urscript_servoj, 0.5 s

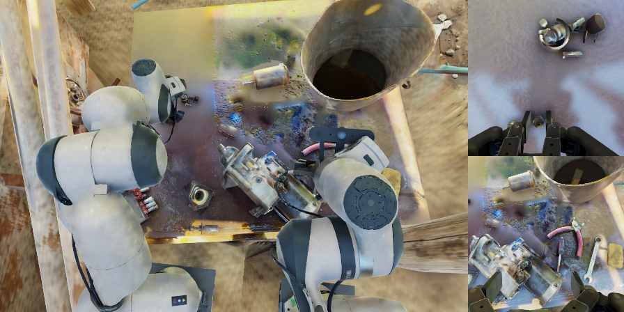R joints 10 -62 5 -163 -1 127 12, 343 -150 388, 44 1 -90, 1 -100 0, 89. L joints 11 35 0 -115 1 150 19, 585 332 13, 0 0 -100, -17 -99 0, 24. Camera 94 3 1139, 32 6 -95, 11 -99 -3
servoj([0.1660, -1.0767, 0.0859, -2.8466, -0.0214, 2.2081, 0.2092]) # right
rq_move(2) # right
servoj([0.1936, 0.6158, -0.0067, -2.0158, 0.0125, 2.6211, 0.3400]) # left
rq_move(188) # left

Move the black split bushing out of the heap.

rq_move(1) # right
servoj([0.1350, 0.5443, 0.0411, -1.9912, -0.0325, 2.5259, 0.1454]) # left
rq_move(123) # left
